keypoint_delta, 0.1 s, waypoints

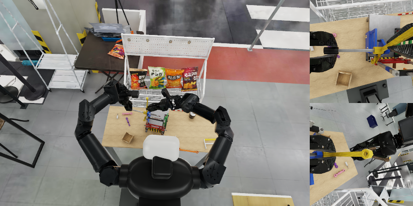R -27 1143 643, -87 48 5, 22 30 93, 10. L -160 1187 659, 24 97 -10, -22 -5 -97, 18. Camera 1408, 2 85 52, 100 -3 0

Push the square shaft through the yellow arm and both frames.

R501502500500500509496494490 L514500497504501519496499485
